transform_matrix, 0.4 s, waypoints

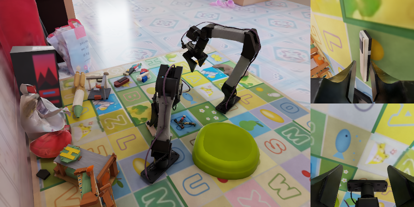R 248 -290 177, 33 0 -94, 1 -100 0, 85. L 196 153 31, 45 51 -74, -31 -69 -66, 26. Camera -418 802 873, 53 -58 -62, -73 -68 0
right matrix: 0.943 0.007 0.332 0.248 0.006 -1.000 0.004 -0.290 0.332 -0.002 -0.943 0.177; gripper: 0.085
left matrix: 0.839 -0.309 0.448 0.196 -0.523 -0.686 0.506 0.153 0.150 -0.659 -0.737 0.031; gripper: 0.026

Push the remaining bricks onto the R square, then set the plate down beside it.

right matrix: 0.943 0.006 0.332 0.248 0.005 -1.000 0.004 -0.290 0.332 -0.002 -0.943 0.177
left matrix: 0.840 -0.310 0.446 0.190 -0.522 -0.686 0.507 0.135 0.148 -0.658 -0.738 0.059; gripper: 0.052
